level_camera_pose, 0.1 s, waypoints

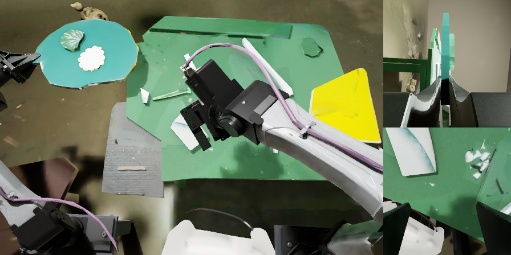R 48 621 198, -19 93 32, 85 -1 53, 87. L -476 680 443, 65 3 76, -1 -100 5, 9. Camera 714, -2 95 31, 100 3 0
R512655300481593532585499553087 L381670361565503576499400505009

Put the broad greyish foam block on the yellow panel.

R503659302480592534585499553087 L378668362562503579500400503000
